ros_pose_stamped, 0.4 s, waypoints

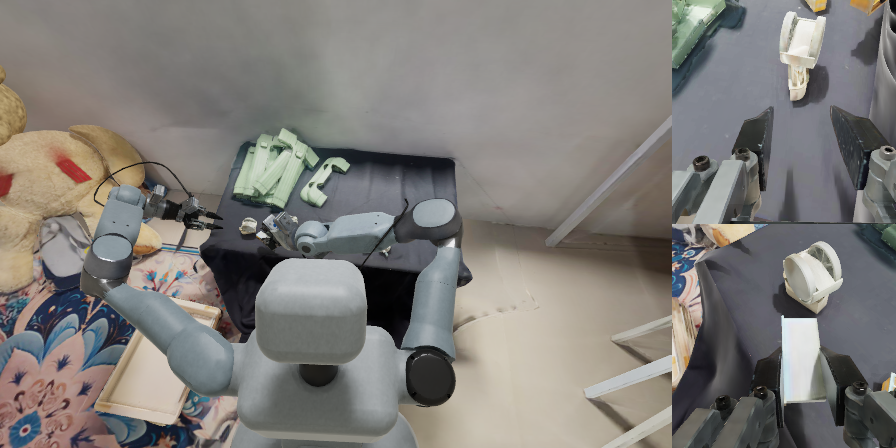R 495 241 67, 40 63 -66, 84 -54 0, 24. L 543 404 76, 16 -79 -59, -98 -20 0, 37. Camera -165 -42 1115, 57 3 -82, 4 -100 0
right_pose: {position: {x: 0.4949, y: 0.2411, z: 0.0668}, orientation: {x: -0.799, y: -0.438, z: -0.361, w: 0.198}}
right_gripper: {position: 0.0236}
left_pose: {position: {x: 0.5430, y: 0.4045, z: 0.0757}, orientation: {x: 0.693, y: -0.563, z: 0.348, w: 0.286}}
left_gripper: {position: 0.0374}

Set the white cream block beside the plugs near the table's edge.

right_pose: {position: {x: 0.4964, y: 0.2418, z: 0.0373}, orientation: {x: -0.808, y: -0.419, z: -0.369, w: 0.190}}
right_gripper: {position: 0.0000}
left_pose: {position: {x: 0.5428, y: 0.4048, z: 0.0756}, orientation: {x: 0.693, y: -0.563, z: 0.348, w: 0.286}}
left_gripper: {position: 0.0383}
